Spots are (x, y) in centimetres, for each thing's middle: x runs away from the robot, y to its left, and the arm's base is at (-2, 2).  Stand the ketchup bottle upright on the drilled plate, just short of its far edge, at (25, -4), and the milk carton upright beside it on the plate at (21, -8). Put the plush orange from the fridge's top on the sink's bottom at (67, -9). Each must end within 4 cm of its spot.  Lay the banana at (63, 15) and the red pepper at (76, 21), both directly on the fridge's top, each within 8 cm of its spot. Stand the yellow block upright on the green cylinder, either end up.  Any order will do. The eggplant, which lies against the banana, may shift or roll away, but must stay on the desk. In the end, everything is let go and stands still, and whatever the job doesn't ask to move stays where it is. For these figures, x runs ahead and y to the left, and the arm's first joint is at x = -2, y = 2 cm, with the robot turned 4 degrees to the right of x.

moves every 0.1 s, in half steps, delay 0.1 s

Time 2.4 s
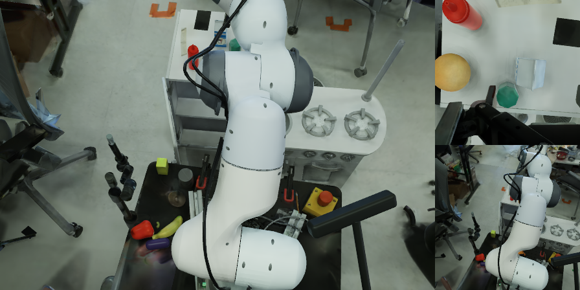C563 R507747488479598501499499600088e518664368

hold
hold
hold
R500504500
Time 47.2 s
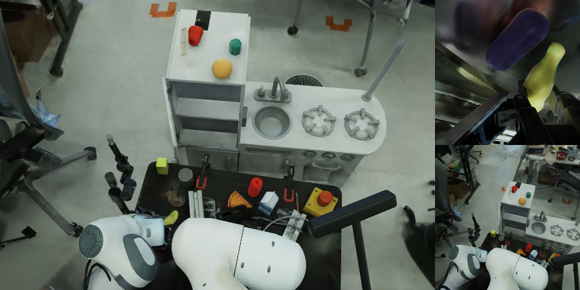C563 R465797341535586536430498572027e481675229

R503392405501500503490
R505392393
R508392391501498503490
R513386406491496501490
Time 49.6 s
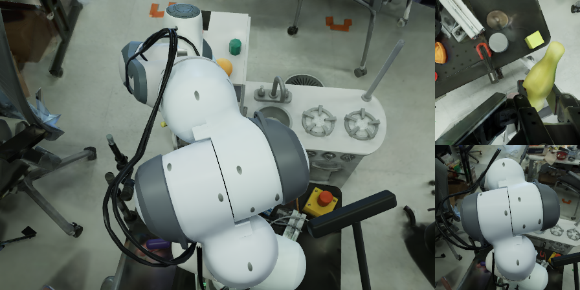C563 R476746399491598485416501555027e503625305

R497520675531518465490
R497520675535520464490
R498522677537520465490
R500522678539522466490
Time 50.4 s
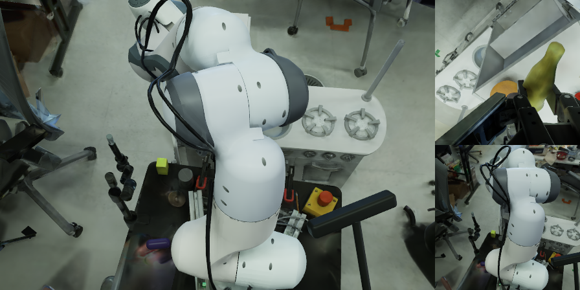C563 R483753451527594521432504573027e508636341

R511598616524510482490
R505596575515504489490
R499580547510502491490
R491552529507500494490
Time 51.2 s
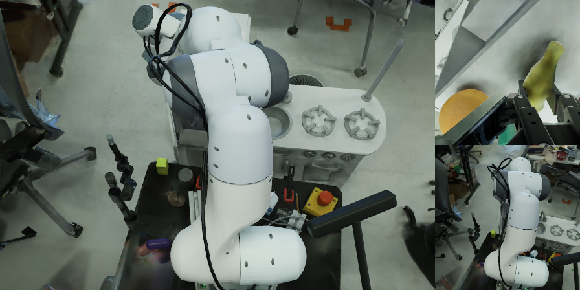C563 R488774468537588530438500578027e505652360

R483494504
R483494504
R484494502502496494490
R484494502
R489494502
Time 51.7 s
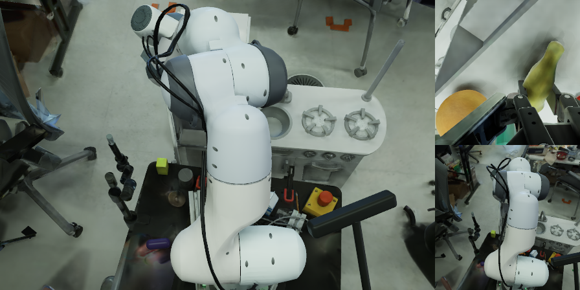C563 R486774468537587531437500577027e504652360

R497496501
R506496500
R509496499
R507498498
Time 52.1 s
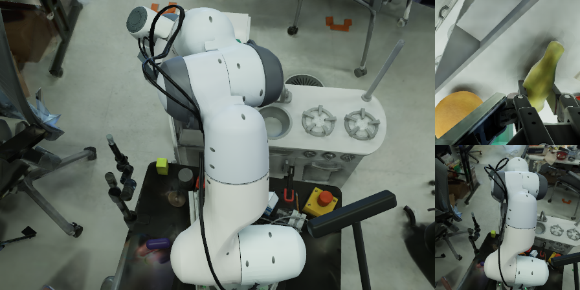C563 R485774469538587532436500577027e502652360

R503498497
hold
hold
hold
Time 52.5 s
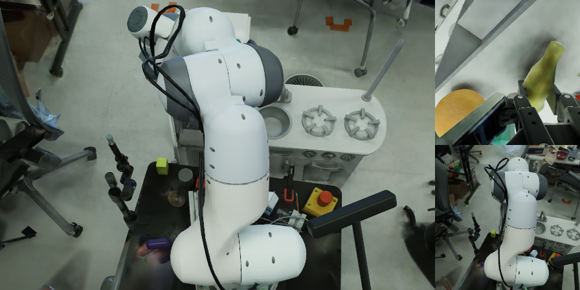C563 R486774469539587532436500577027e503652360

hold
hold
hold
hold
hold
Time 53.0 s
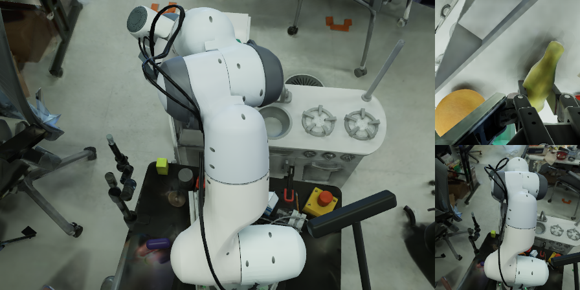C563 R485774468539587532436500577027e502652360

hold
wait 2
R502498501499500502540
R502498501499500502540
R502498501499500502540
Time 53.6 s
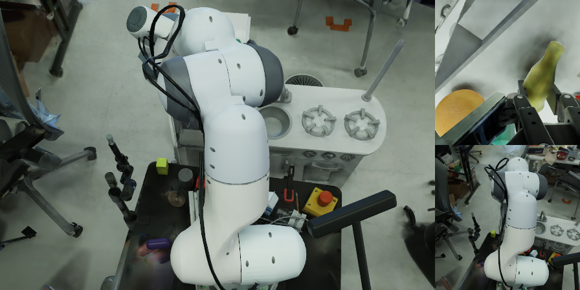C563 R485774468539587532436500577032e503652360

R501498498500500500532
R499474497500498500523
R498450499499498502514
R513416488490482505505
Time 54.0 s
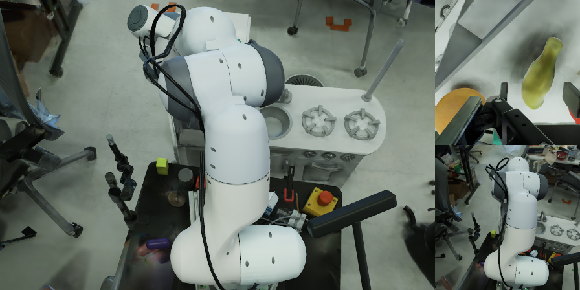C563 R485773469538587532436500577066e503651359

R529392475480466507500
R550400455470450510500
R564418439468438511500
R566450429468430516500
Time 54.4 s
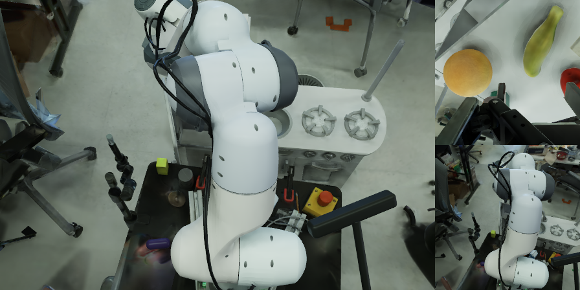C563 R489759469531590530425505565069e508645353

R562472428471426519500
R557488430475426520500
R553492435481426521500
R540508447489440517500
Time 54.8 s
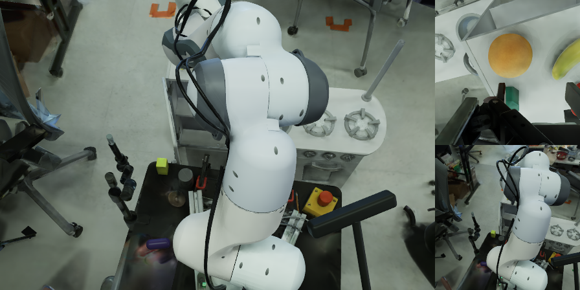C563 R500754461514596522406506534069e517638344

R528522460494454515500
R511520472498472510500
R498514482500486506500
R490504492502494505500
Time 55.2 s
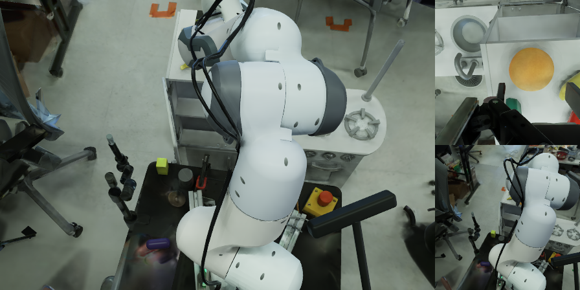C563 R506756455504598519401502512069e522637341

R490500498502498505500
R492498499504498506500
hold
hold
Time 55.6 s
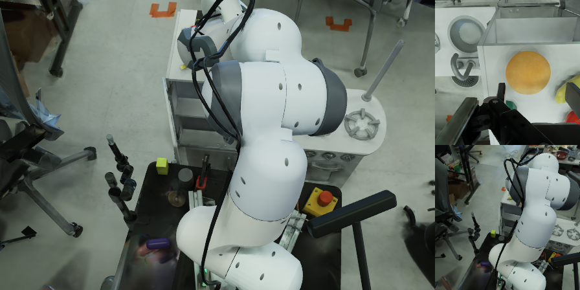C563 R504757455502598519400500509069e522637341

R503498497
R503498497
R503496497
R503498499
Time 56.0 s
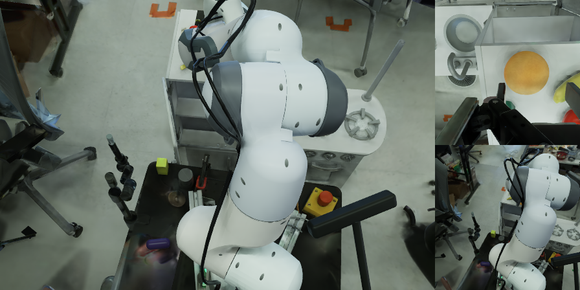C563 R504757455501598520400499509069e523636340

hold
hold
hold
hold
hold
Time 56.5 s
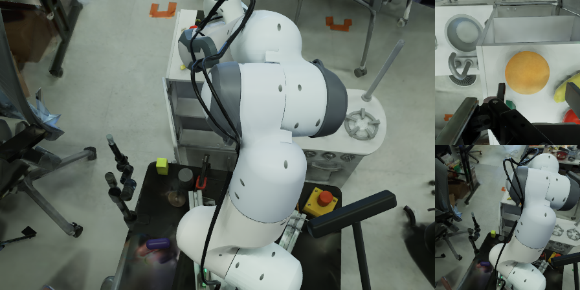C563 R504756454501598520400499509069e522636340

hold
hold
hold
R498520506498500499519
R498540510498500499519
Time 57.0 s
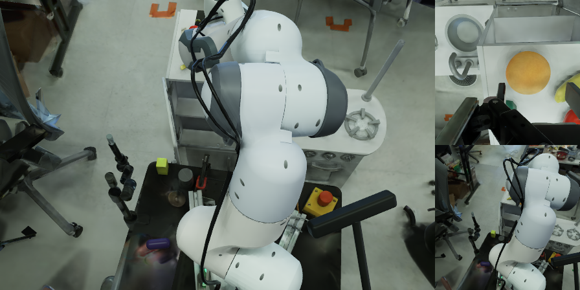C563 R505756454501598520400499509070e522636340

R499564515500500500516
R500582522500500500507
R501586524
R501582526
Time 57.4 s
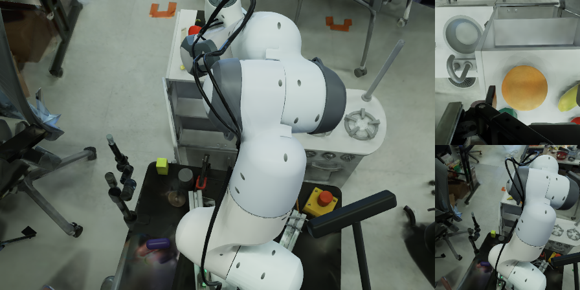C563 R505763454501598520400499509088e523638343

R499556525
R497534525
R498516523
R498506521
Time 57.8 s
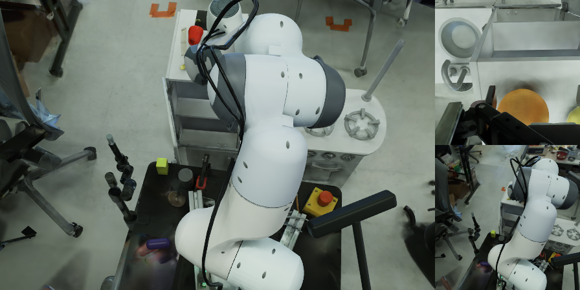C563 R505771455500598519400498508088e524642348

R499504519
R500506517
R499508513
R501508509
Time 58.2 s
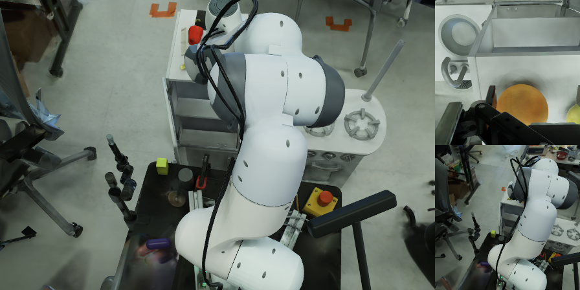C563 R505771457501598520400499509088e524643349

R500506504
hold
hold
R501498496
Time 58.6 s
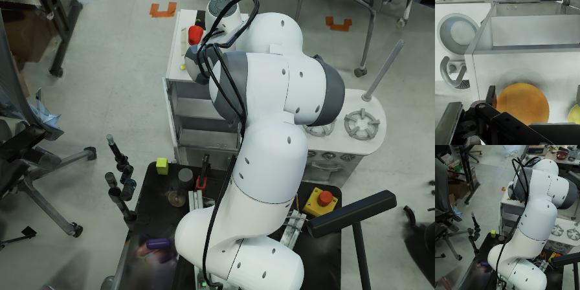C563 R505772458501598520400499509088e525644350

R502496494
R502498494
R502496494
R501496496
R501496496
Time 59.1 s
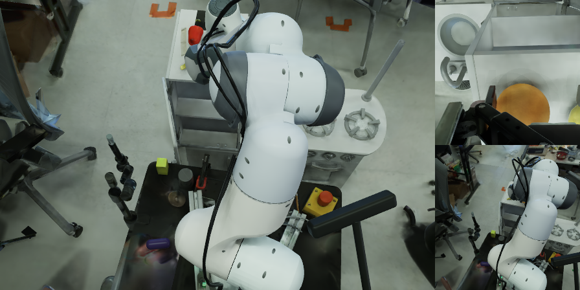C563 R505772458501598520400499510088e525644350

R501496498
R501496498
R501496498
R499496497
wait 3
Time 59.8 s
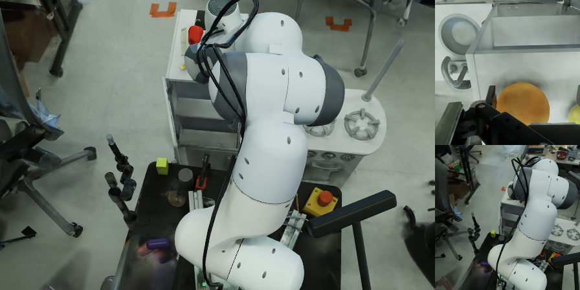C563 R505772458501598520400499509088e525644350

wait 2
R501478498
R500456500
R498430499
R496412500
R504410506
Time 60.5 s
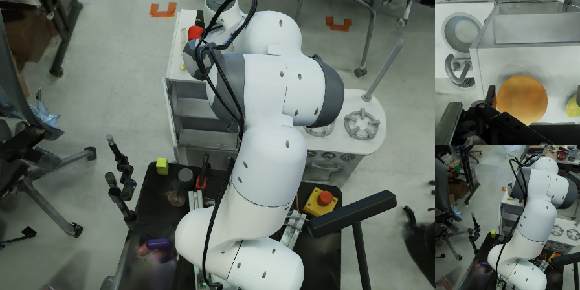C563 R505767458503598520401501510088e524642348

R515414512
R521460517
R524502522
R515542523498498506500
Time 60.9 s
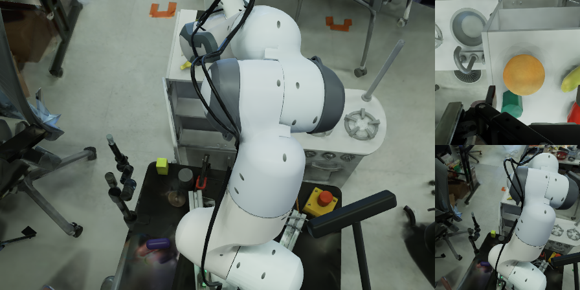C563 R507755459504598521401502511088e522638343

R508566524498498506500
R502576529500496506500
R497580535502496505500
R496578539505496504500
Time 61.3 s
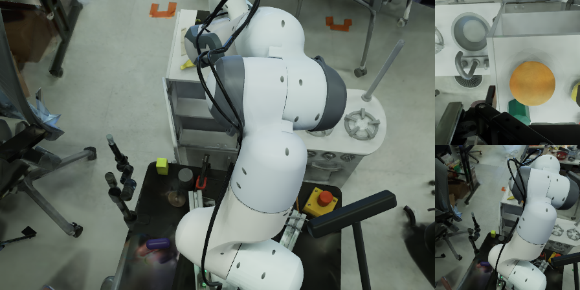C563 R509762459503598518401502511088e524640346

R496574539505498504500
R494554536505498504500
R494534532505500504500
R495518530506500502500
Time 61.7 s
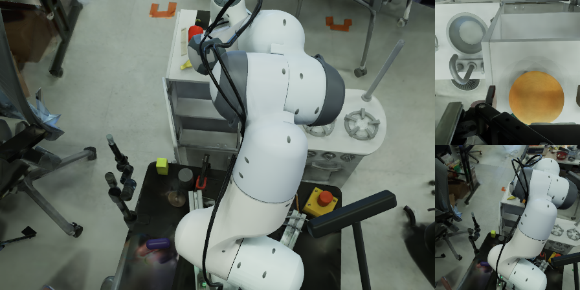C563 R509770460503598517400501509088e525645351

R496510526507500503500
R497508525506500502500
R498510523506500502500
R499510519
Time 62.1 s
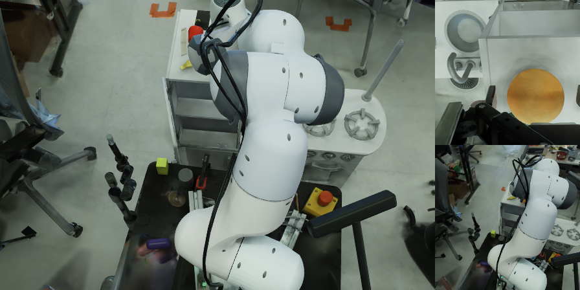C563 R509771462502598518400501509088e525646352

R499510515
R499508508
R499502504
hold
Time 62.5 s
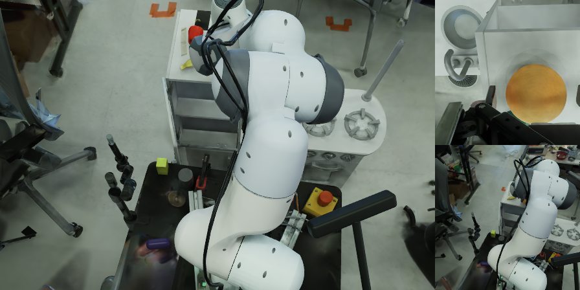C563 R509772464502598520400500509088e526647353

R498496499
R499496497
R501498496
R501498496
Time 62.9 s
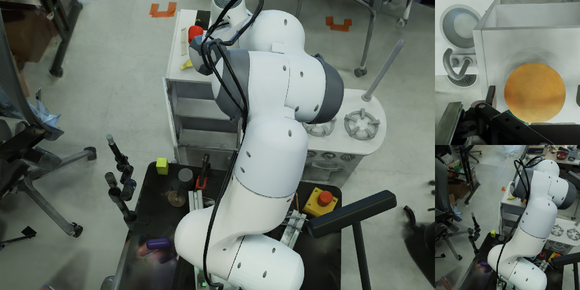C563 R509772464501598520400499509088e526647354

R501498496
R501498496
R501498496
R501498496
R501498496
R501498496
R501498496
R501498496
R501498496
R501498496
R501498496500500500460
R501498496500500500460
R501498496500500500460
R500498496500500500460
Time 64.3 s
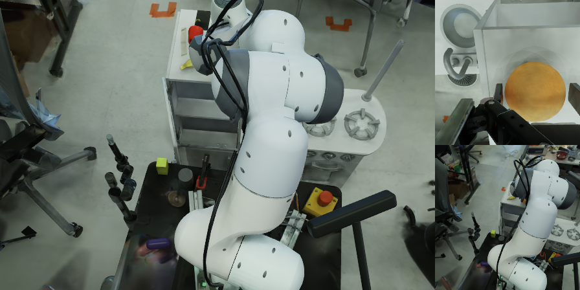C563 R509772464502598520400500509070e526647354

R500500496500500500460
R501500498500500500460
R505480498499500502460
R510460497499500502460
